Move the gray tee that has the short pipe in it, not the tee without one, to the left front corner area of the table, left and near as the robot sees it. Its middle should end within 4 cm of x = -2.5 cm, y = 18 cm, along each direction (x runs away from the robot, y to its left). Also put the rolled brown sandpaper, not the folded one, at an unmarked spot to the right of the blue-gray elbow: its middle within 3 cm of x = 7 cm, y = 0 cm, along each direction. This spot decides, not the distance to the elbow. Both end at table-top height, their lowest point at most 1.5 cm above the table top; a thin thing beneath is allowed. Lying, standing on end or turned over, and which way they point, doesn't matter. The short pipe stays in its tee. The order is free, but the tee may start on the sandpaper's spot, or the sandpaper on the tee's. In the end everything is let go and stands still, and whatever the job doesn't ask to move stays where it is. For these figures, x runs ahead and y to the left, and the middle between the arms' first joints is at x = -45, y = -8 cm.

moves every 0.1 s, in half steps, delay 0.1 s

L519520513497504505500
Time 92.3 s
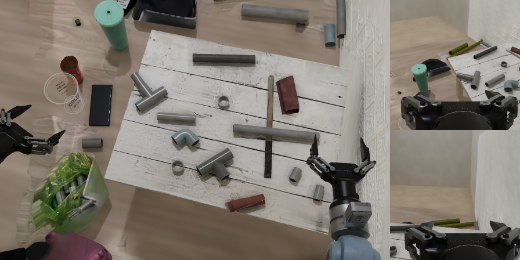C571 R582765343506528596600501494104e560761180 L414769353548556568580505440104e382732214

L537538523491510508500
L560558537486516511490
L571572547485518515490e461466602
L577580548483518516483e468464615
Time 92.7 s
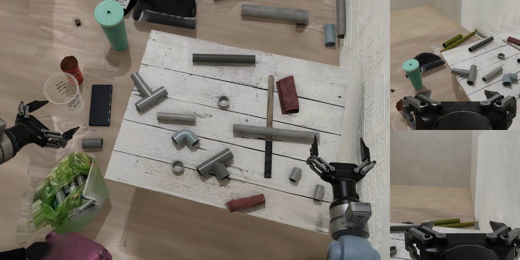C571 R582765343506528596600501494104e560761180 L425780360549565558573506432096e379730226

L572584543483518516488
L572584545483518516483
L571582549483518516488
L571580549485520515483e543512620
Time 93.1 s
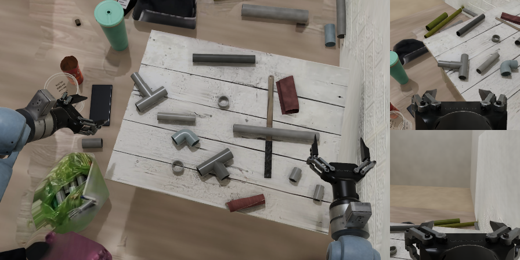C571 R582765343506528596600501494104e560761180 L440797368547577543563505422077e380729249

L569584547485518515489e554514618
L550568537486514513484
L538550527489510508489
L512524518495504505493
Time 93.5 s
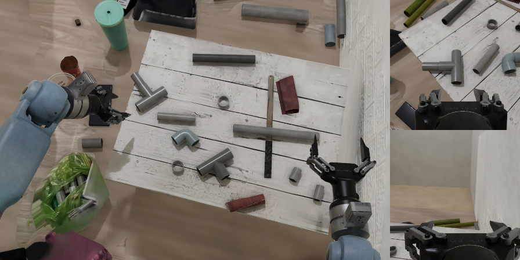C571 R582765343506528596600501494104e560761180 L451812376543585530554503416058e388731267

L505508505
hold
hold
hold
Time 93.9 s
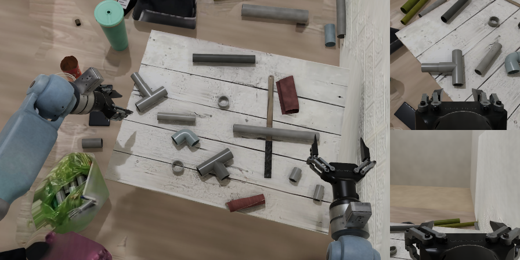C571 R582765343506528596600501494104e560761180 L451813376543585529553502415057e392733271

L516514511
L535528521500498500500
L544544524
L533554522
L517542515500498500500
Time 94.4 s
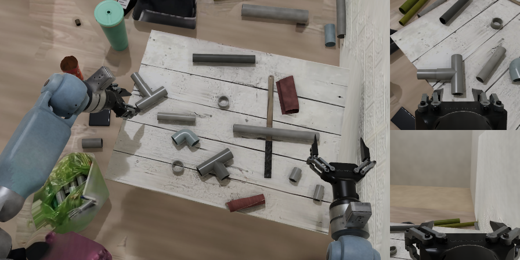C571 R582765343506528596600501494104e560761180 L459821381543585530554502416057e398736274

L508534509
L506536507
L505526503
L502510500500498500460
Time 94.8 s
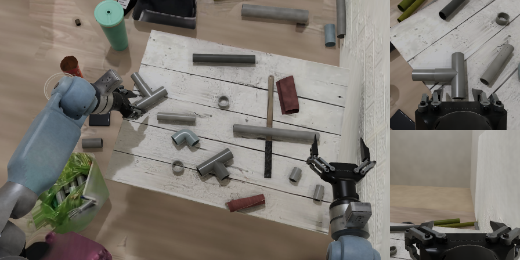C571 R582765343506528596600501494104e560761180 L460827382543585530554502416057e402738276

L498498502500498500460
L502498500500500498460e495492505
L502498500500500498472
L496500503500500502471
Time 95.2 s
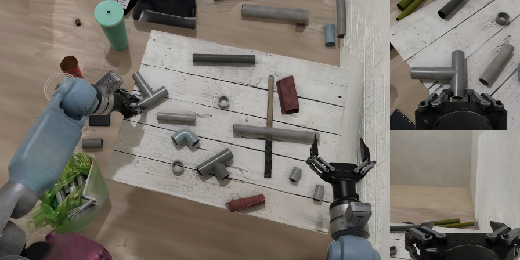C571 R582765343506528596600501494104e560761180 L460827382543585530555502416029e402738276

L500500502500500500471
L502486502
L502474500
L502456500
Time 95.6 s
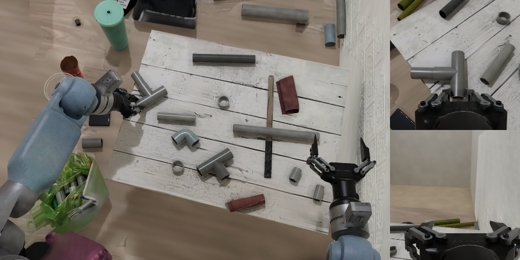C571 R582765343506528596600501494104e560761180 L460825382543585530555502416029e401737276

L504444501
L503462504
L505484503
L504500497
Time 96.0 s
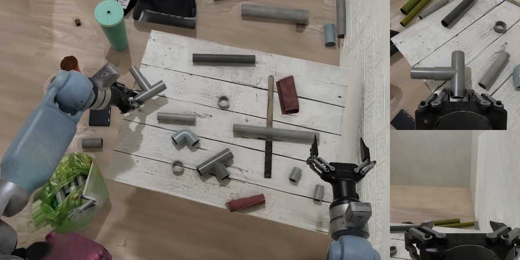C571 R582765343506528596600501494104e560761180 L460818383543585531555502416029e398735276

hold
hold
hold
hold
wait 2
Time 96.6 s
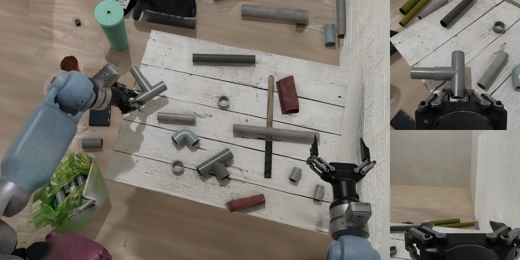C571 R582765343506528596600501494104e560761180 L460819382543585530555502416029e397734275

hold
L496476480500504500490
L494452462500510500490
L491454424500522500490
L491466394500532500490
L487488374500536500490
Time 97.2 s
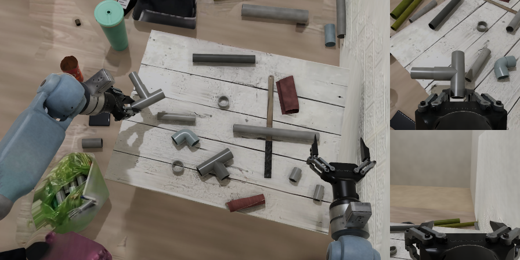C571 R582765343506528596600501494104e560761180 L458810368547585523542502409029e388728269

L489496374500536500490
L488504370498534500490
L488502372500534500490
L488532390500532500490
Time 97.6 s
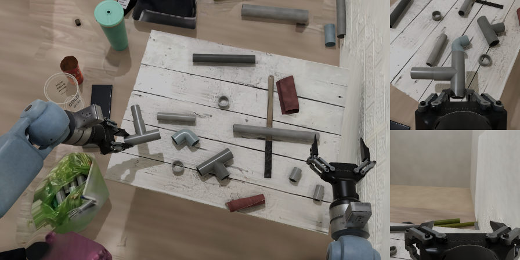C571 R582765343506528596600501494104e560761180 L456810342551585511518502402029e377720259

L490562410498528500490
L493574446498514500490
L494570479
L497552496
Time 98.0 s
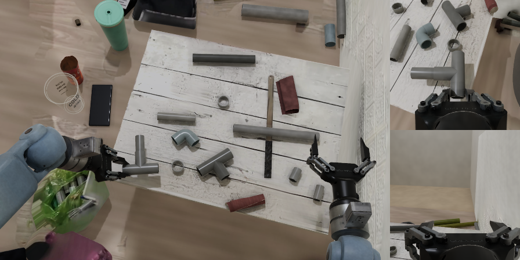C571 R582765343506528596600501494104e560761180 L455822331553585505505503400029e374718255

L496538499
L496518501500500502517
L498506502500500502517
L500500502500500500515
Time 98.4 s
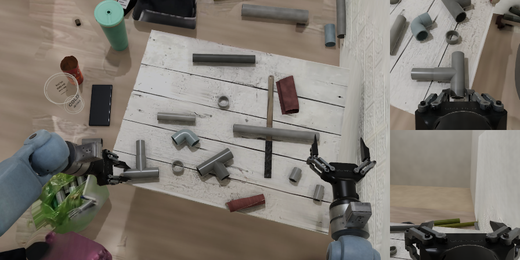C571 R582765343506528596600501494104e560761180 L454827331552585505506502400041e376721255

L500502500500500500505
hold
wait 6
L496482501
L492466500
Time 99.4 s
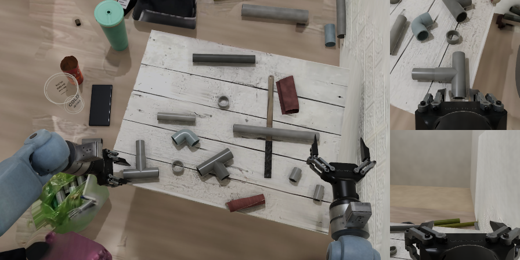C571 R582765343506528596600501494104e560761180 L454826330552585505506502400045e375720255

L490444502
L490432500
L521428494497498496500
L554432485493496493500
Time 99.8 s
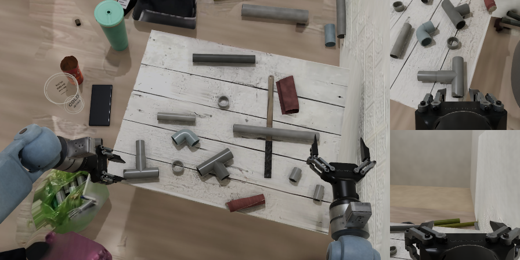C571 R582765343506528596600501494104e560761180 L453814330552585505507501400045e373715255

L595452475492496491500
L614470477494494491500
L629480470492496489505
L625482471492496491506
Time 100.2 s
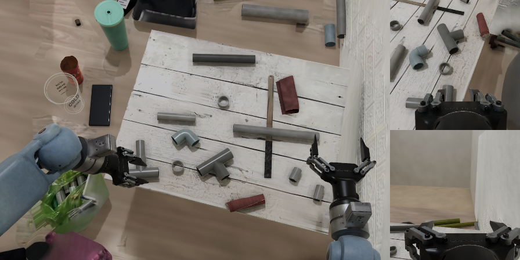C571 R582765343506528596600501494104e560761180 L474808324557582501512493401046e376721256

L623488475492494491505
L623494473492494491500
L621504471492494491500
L620508470492494491500
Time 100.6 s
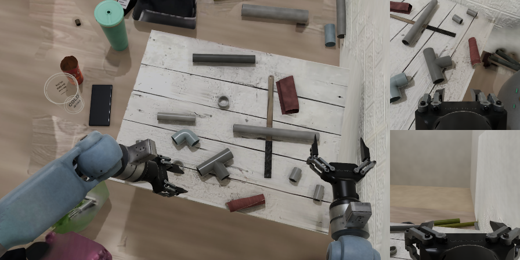C571 R582765343506528596600501494104e560761180 L500807319563578500517486402051e386731263

L611518472491496496500
L613520471491498494500
L589516478493498495505
L564510485495496497505e537510533
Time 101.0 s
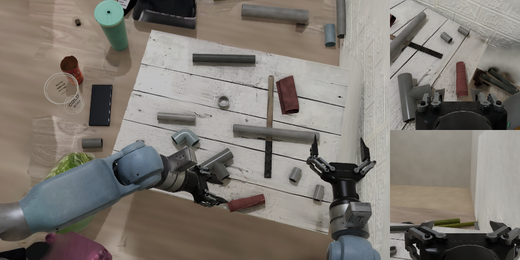C571 R582765343506528596600501494104e560761180 L523811312566575497519479404052e394732275

L530506496
L508500498
L499500504
L499498504
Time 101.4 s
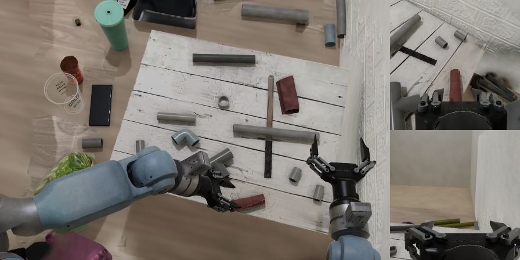C571 R582765343506528596600501494104e560761180 L527811312566575497520478404055e398733278

L499498504
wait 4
L523512502
L545526501
L555542497
L547554501e548510533
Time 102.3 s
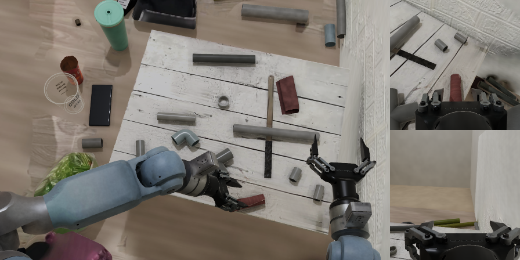C571 R582765343506528596600501494104e560761180 L534816312567574497520478404055e403736280

L535548501e536496536
L519544502
L515542501
L508528498
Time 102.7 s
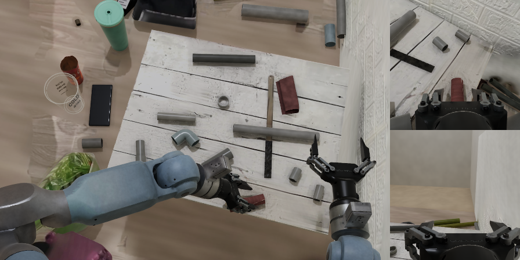C571 R582765343506528596600501494104e560761180 L540825313567575498520479404055e409737284

L501512496498502500460e505490513
L502502498500502500460e501488514
L498502502502500502460
L500500498500500500474
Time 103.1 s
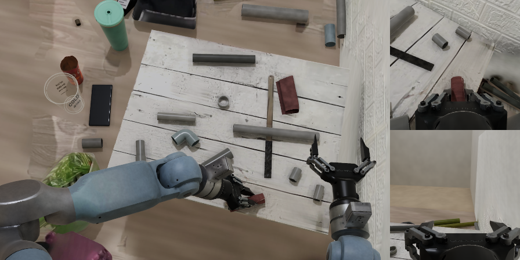C571 R582765343506528596600501494104e560761180 L540826313566575497520479404022e411737286

L501500496500500500479
L500500500500500500479
L500500500500500500479
L500488500
L500476500
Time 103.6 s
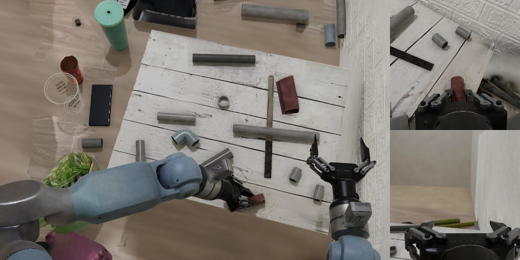C571 R582765343506528596600501494104e560761180 L539826312566575497520478405022e410736286

L503456504
L503444504e487464527
L505460503e493468526
L502486502
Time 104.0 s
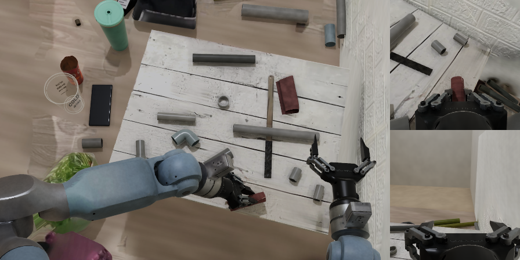C571 R582765343506528596600501494104e560761180 L540818313566575497520478404022e408733288

hold
hold
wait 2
L491476518500496500490
L483454536500492500490
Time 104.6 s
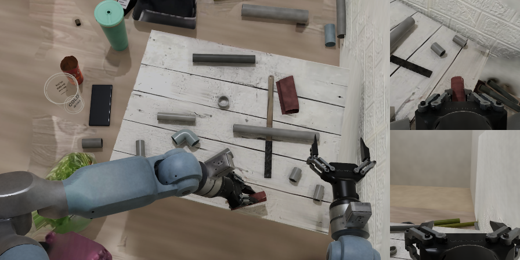C571 R582765343506528596600501494104e560761180 L539817312566575497521478405022e407730289

L466452576502478500490
L455464599502468500490e468464504
L444484607500466500490e473464508
L443496612502466502490
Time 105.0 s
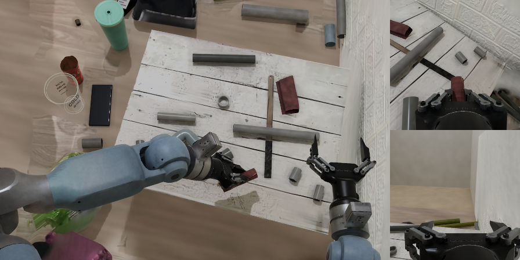C571 R582765343506528596600501494104e560761180 L531809331566574510539478411022e402726289

L441504612500464502490
L443504610500464500490
L450534594500468500490e503496505
L458564576500472500490e514504509
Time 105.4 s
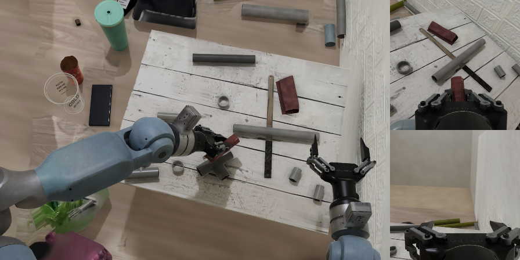C571 R582765343506528596600501494104e560761180 L520811353562574527560478423022e401725289

L473578538500486502490
L488570511
L495554497
L498538498
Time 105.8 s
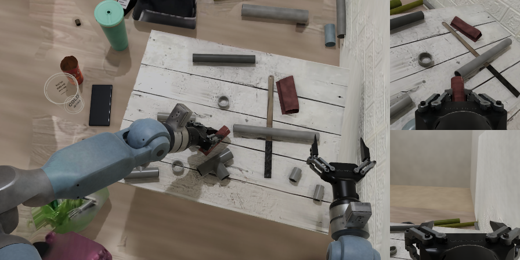C571 R582765343506528596600501494104e560761180 L516824357559574531565478427022e403727289

L498520500498500502525
L500510498498500502525
L500502500500500500520
L500500500500500500506
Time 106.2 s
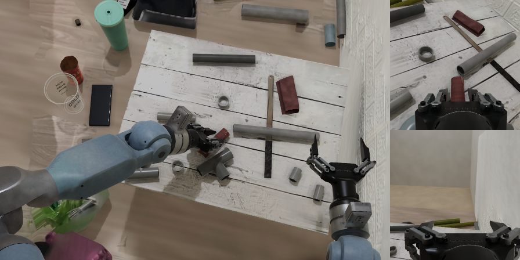C571 R582765343506528596600501494104e560761180 L516826357559575530565478427044e405728289

hold
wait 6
L495482497
L489466494
L485440495
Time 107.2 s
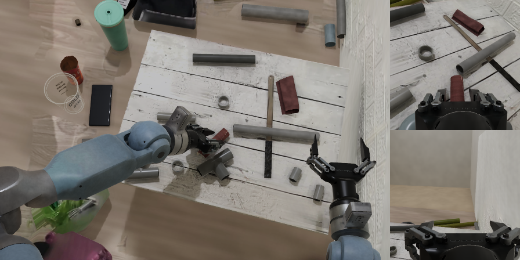C571 R582765343506528596600501494104e560761180 L515824356558575530565478427045e402726289

L482426493
L464412491502500498513
L445406489502500498513
L441426492502500500520e442434483
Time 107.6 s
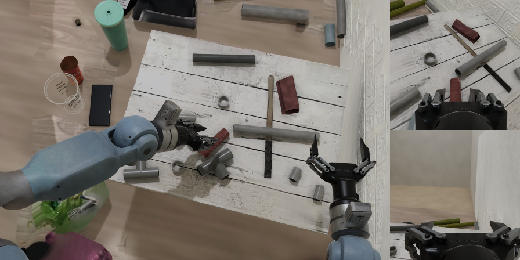C571 R582765343506528596600501494104e560761180 L506808354558575530566478428055e393718286

L456446493502502500514e457442488
L478474492502502500509
L495492497
L503500495
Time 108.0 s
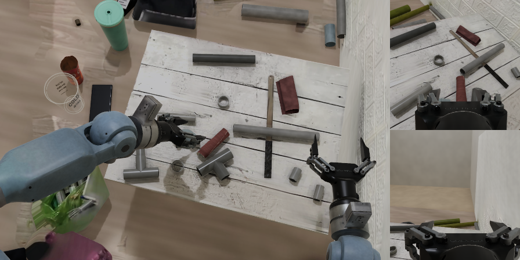C571 R582765343506528596600501494104e560761180 L500801354559575531565479427069e386711284

hold
hold
hold
hold
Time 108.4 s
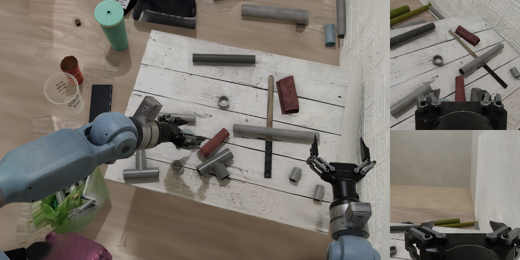C571 R582765343506528596600501494104e560761180 L500801354559575531565479427069e386711284

hold
hold
hold
hold
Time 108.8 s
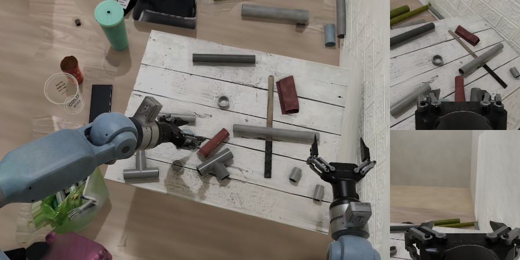C571 R582765343506528596600501494104e560761180 L500801354559575531565479427069e386711284

hold
hold
hold
hold
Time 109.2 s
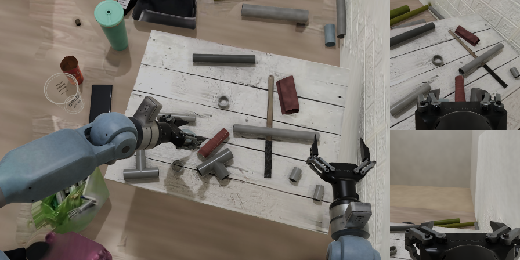C571 R582765343506528596600501494104e560761180 L500801354559575531565479427069e386711283

done
